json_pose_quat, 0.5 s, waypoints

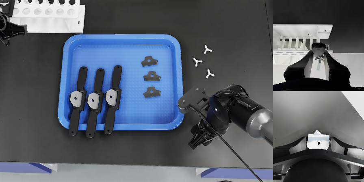R 201 -189 14, -1 -2 -100, -67 74 -1, 55. L 467 363 110, 73 -1 -68, 1 100 -1, 23. Camera -3 0 846, 35 0 -94, 1 -100 0
{"right": {"position": [0.201, -0.189, 0.014], "rotation": [0.011, 0.358, -0.934, 0.008], "gripper": 0.055}, "left": {"position": [0.467, 0.363, 0.110], "rotation": [0.400, 0.001, 0.916, -0.006], "gripper": 0.023}}

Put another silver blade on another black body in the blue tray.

{"right": {"position": [0.206, -0.185, 0.013], "rotation": [0.001, 0.354, -0.935, 0.003]}, "left": {"gripper": 0.000}}
